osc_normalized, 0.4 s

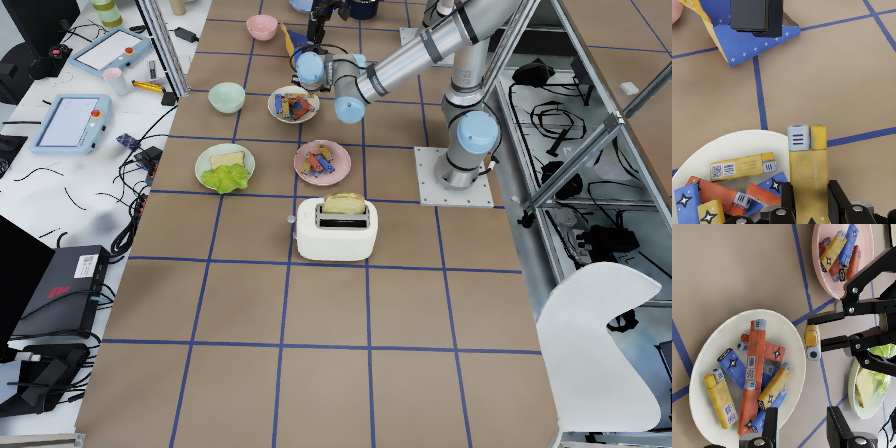R 519 -8 198, 25 64 -72, 22 69 69, 34. L 511 100 134, 1 -65 -76, -99 11 -12, 25. Camera 456 1138 999, -4 -49 -87, -100 -1 5

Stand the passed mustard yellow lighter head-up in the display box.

[-0.001, 0.017, -0.011, -0.005, -0.052, 0.045, 0.21, 0.006, -0.041, 0.007, -0.025, 0.032, 0.036, 0.99]
